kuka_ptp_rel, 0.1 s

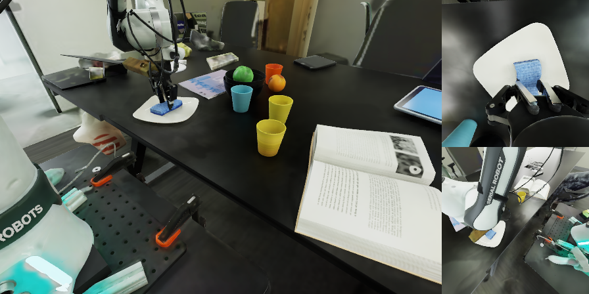R joints 4 50 33 -106 -44 142 64, 499 363 21, 1 -1 -100, 1 100 -1, 47. Camera 53 -309 395, 60 54 -59, 66 -75 0

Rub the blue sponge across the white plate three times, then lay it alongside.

PTP_REL {A1 0.30, A2 -0.45, A3 0.22, A4 -0.27, A5 0.26, A6 -0.17, A7 0.36}
GRIP(7.5)
